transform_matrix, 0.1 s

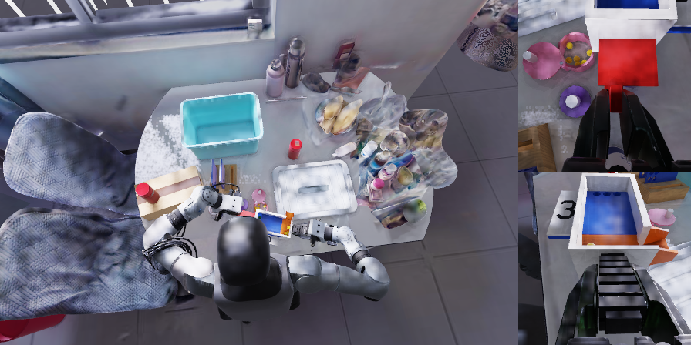R 146 -159 84, 27 87 -41, 95 -30 0, 22. L 224 43 93, -19 -58 -79, -95 32 -1, 8. Camera -21 -20 1068, 37 -2 -93, -8 -100 -1
right matrix: 0.124 0.954 0.274 0.146 0.395 -0.300 0.868 -0.159 0.910 0.000 -0.414 0.084; gripper: 0.022
left matrix: -0.253 -0.948 -0.190 0.224 -0.748 0.317 -0.584 0.043 0.614 -0.006 -0.789 0.093; gripper: 0.008

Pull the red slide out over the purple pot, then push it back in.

right matrix: 0.129 0.955 0.268 0.145 0.397 -0.297 0.868 -0.160 0.909 -0.005 -0.418 0.083; gripper: 0.000
left matrix: -0.239 -0.951 -0.196 0.224 -0.760 0.309 -0.572 0.053 0.605 0.013 -0.796 0.092; gripper: 0.000
